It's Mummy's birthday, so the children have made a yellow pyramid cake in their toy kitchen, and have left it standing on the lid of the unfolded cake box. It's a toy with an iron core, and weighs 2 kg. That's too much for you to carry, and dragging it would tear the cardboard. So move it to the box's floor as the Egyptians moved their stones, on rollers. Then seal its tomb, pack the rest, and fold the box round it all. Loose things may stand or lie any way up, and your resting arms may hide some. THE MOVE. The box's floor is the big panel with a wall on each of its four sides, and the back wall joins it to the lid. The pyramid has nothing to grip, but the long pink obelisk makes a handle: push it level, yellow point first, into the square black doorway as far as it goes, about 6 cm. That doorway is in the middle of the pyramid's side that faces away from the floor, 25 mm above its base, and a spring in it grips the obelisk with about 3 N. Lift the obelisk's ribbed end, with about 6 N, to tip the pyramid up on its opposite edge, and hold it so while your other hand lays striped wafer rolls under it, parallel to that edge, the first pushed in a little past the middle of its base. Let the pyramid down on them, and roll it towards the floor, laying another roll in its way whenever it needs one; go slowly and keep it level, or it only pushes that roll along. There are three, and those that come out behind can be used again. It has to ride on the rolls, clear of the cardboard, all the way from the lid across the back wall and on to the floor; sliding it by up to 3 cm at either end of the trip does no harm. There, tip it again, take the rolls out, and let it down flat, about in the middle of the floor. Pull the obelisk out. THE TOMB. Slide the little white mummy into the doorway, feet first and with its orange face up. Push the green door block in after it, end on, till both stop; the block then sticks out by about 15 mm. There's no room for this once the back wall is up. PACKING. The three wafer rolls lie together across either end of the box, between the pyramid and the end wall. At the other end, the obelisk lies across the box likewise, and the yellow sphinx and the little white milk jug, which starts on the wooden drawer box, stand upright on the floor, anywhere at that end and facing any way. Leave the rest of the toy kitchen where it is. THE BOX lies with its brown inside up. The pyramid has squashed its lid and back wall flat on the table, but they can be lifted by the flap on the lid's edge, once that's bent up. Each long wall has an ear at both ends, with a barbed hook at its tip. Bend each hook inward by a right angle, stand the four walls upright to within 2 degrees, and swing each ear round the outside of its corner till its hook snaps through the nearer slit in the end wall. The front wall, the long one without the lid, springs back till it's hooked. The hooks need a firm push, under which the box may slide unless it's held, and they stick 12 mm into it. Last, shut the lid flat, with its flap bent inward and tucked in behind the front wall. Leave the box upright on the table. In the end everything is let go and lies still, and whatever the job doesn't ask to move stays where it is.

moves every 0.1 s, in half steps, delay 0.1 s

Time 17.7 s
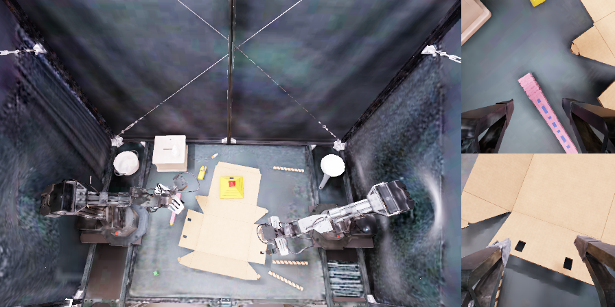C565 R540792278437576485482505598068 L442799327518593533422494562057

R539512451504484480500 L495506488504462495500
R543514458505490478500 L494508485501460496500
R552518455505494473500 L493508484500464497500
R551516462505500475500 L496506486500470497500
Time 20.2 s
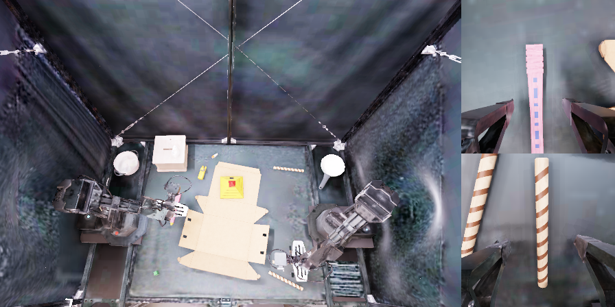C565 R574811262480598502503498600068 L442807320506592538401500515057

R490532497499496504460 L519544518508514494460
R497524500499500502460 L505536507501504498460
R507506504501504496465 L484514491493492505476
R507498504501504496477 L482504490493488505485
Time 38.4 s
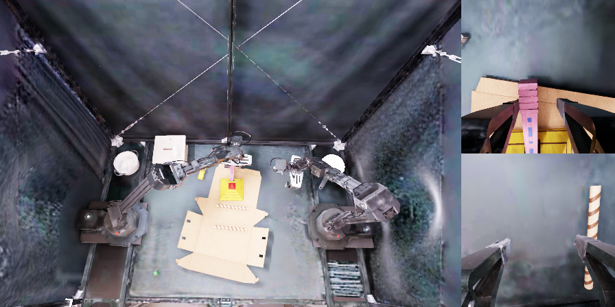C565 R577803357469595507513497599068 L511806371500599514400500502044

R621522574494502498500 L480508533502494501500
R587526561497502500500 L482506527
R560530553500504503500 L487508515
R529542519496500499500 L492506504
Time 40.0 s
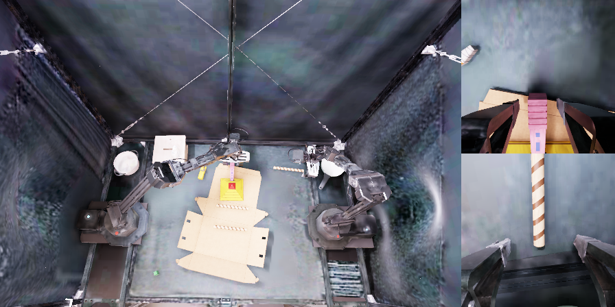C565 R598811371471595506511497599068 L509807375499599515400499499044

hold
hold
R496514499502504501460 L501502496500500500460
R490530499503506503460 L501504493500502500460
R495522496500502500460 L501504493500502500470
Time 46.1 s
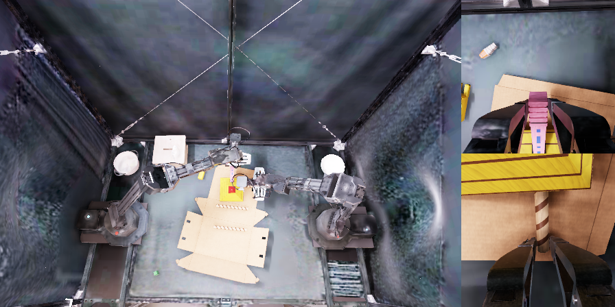C565 R535813349476594523505478597011 L509792370499595530400499500021

R449494452480512512490
R459494450477512512490
R476494472490500505490
R490496494506488500490
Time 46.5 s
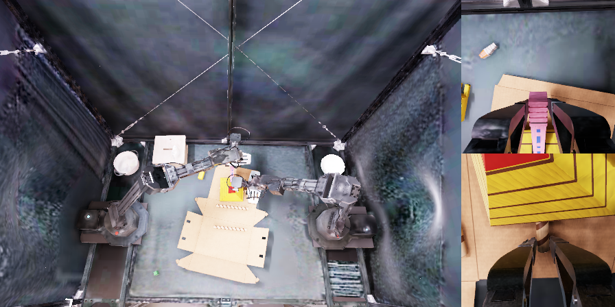C565 R529813342473595514514489598011 L509792370499595530400499500021

R490494499508486499490
R491494498506490500490
R491494498502494501490
R490494499
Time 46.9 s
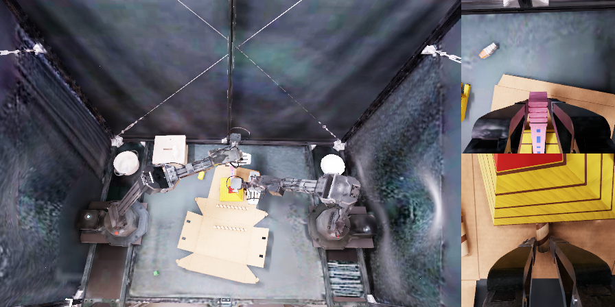C565 R529813342473595515510487599011 L509792370499595530400499500021

R490494499
R491494498
R491494498
R493494499
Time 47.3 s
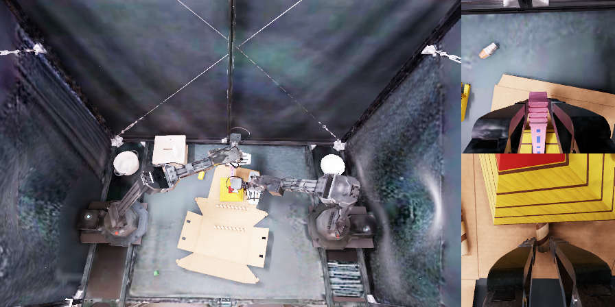C565 R528813342473595515509487599011 L509792370499595530400499500021

R493494499
R493494499
R493496499
R493496499
R496496499
R496496499
R496496499
R496496499
R496496499
R496496499
R496496499
R496496499
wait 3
R498494499502500501535
R501492498500500500535
R506494500498502499526
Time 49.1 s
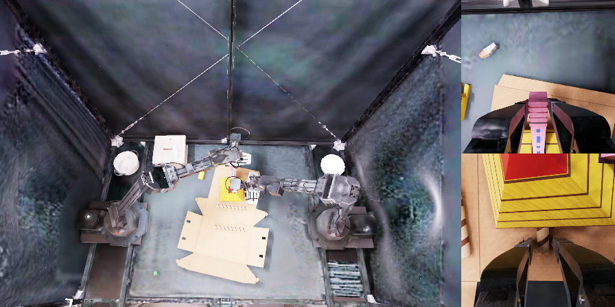C565 R527812341472595515507487599028 L509792370499595530400499500021

R518504507498506496507
R536480501501504493500 L498518506492500501490
R552456491504500493500 L498536512484500500490
R546460458505498494500 L498546512484500500490
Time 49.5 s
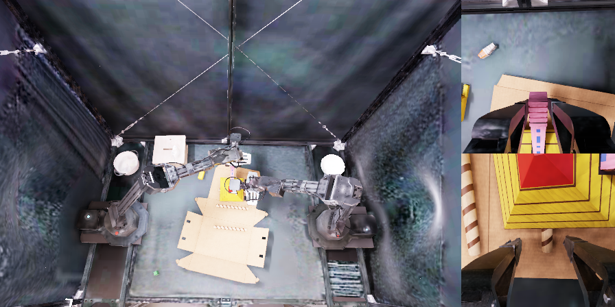C565 R526808340471594515506486599044 L509793370500596529400500500021

R539486429506496492500 L498550512487498502490
R529506410504498493500 L496552515492498504490
R525512409 L493554518492496504490
R524514416498504499500 L493554518490496502490
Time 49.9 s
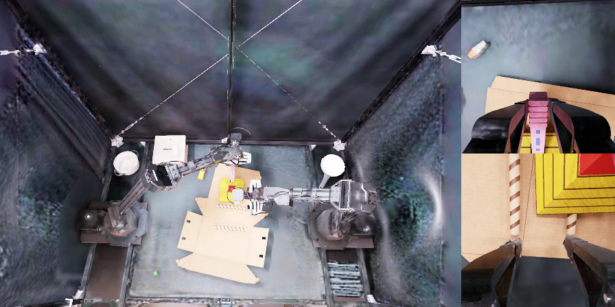C565 R528802326469593518504483598044 L510797371500597523400500501021

R523514420497506500500 L491554516489496504490
R518516423496506505500 L492546512490496502490
R513518422496506507500 L492540504490496502490
R510518427498506512500 L492538488492498504490
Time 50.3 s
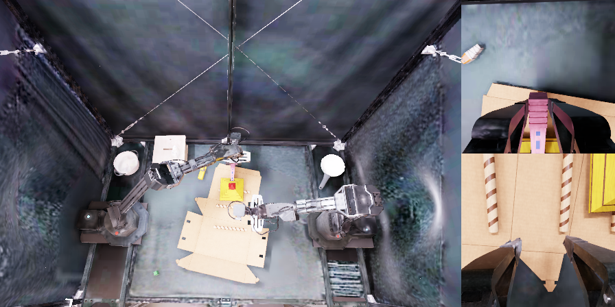C565 R527801309464592516507486599044 L510802374500598519400500500021

R507520430498504514500 L492534475495498503490
R510522435497506513500 L492532467
R514524441495508509500 L492524459
R521526463492512501500 L492516459
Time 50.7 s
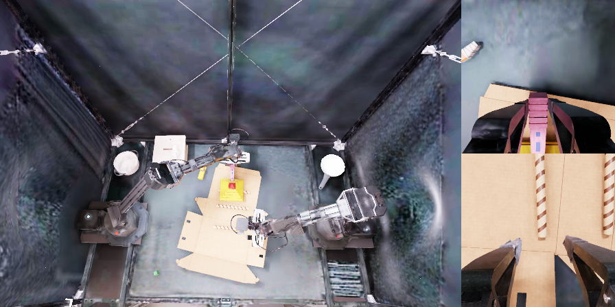C565 R524801294453587513512491599044 L509804373500598518400501499021

R526528485491514495500 L492514459
R529530506492516491500 L494512458495504503490
R530530515493516489500 L495512456495506503490
R528528516496512489500 L497508451490508505490
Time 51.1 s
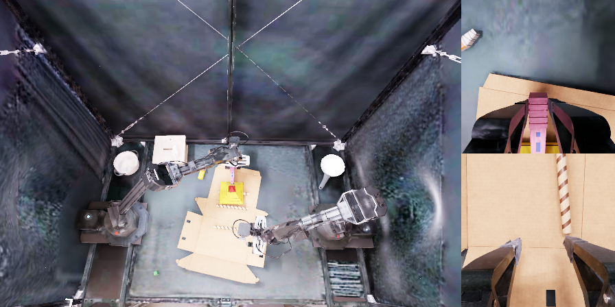C565 R525802287451587510517498599044 L509804369501598518400501499021

R524526521501508490500 L499506449486508504490
R524526521502506491500 L498500446481510504490
R523526522502506491500 L500498448476512503490
R523524522503504490500 L503498450476512503490
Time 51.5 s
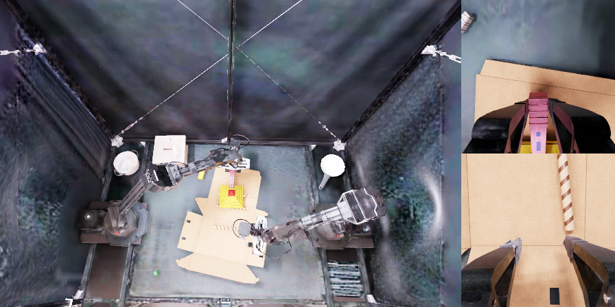C565 R526802287452587509519500598044 L509804364500599512400500502021

R517520520504504493500 L502504454478510505490
R511514517502504494500 L502508457478508505490
R505510510 L499512457478508505490
R503506505 L499514457478508505490
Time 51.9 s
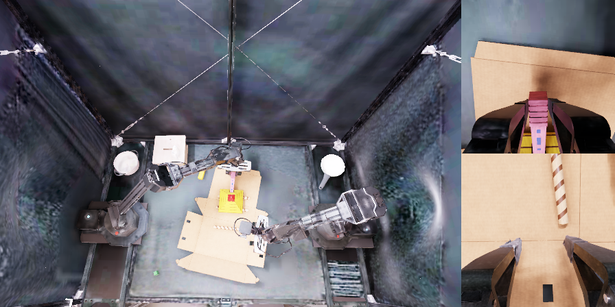C565 R528804289455589511521499598044 L510802359499600501400499506021

R503502503 L498514459478508505490
L497512461478508505490
L497512461476506506490
L497514461476506506490
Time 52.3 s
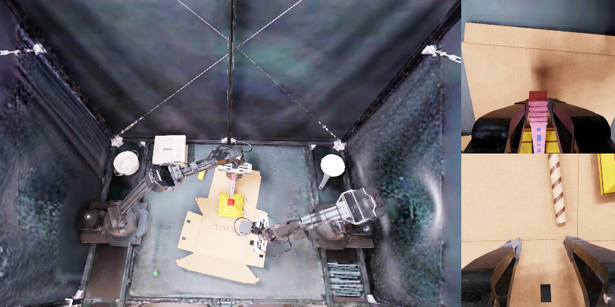C565 R528805289456589511521498598044 L510802354498600491400499509021

L495514462478506505490
L494514466479506503490
L493514471481506504490
L493514481486504504490
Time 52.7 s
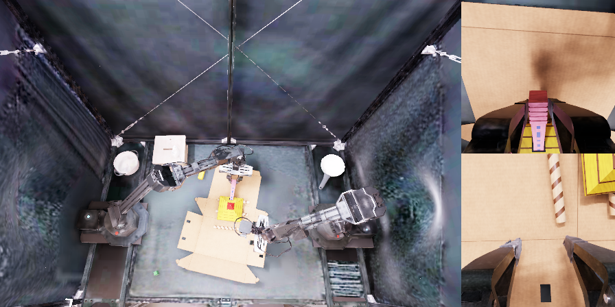C565 R528805289456589511521498598044 L511802349497598482401499511021

L493514486492502504490
L492514491492502504490
L493514489492502504490
L492514491493502505490
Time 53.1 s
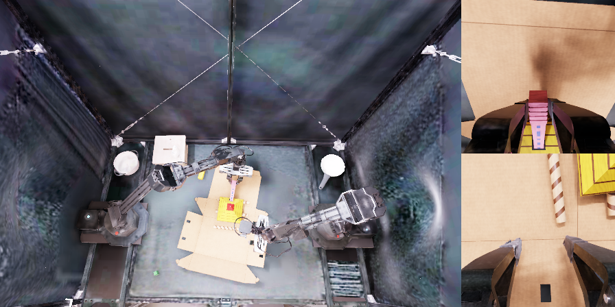C565 R528805289456589511521498598044 L511802349497598480401499512021

L493514489495502503490
L492514491495502503490
L492512494
L494510495
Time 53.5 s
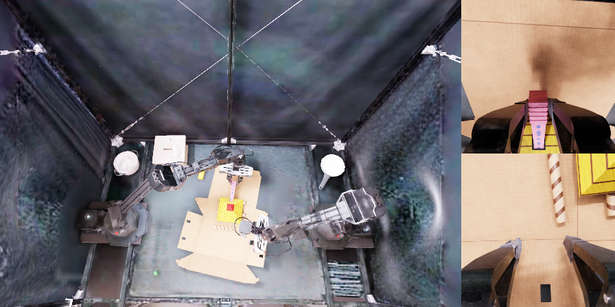C565 R528805289456589511521498598044 L511802348497598479401499512021

L493508496
L494508498
L496508499
L494506500
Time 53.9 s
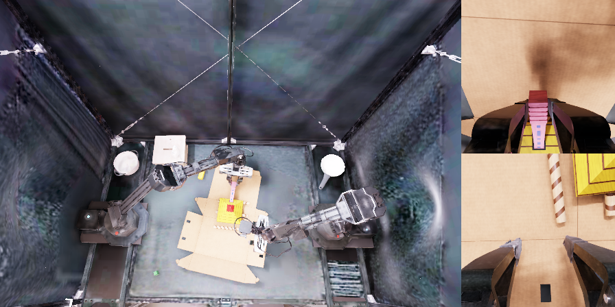C565 R528805289456589511521498598044 L510802347496597477401499512021

L496504502
L496506502
L496504502
L496504502
L496504502
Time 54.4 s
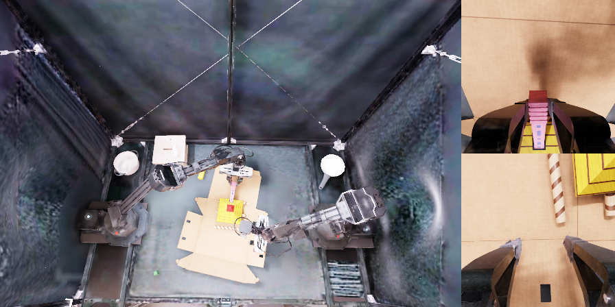C565 R528805289456589511521498598044 L510802347496597477401499513021

L496504502
L496504502
L496504505
L497504503
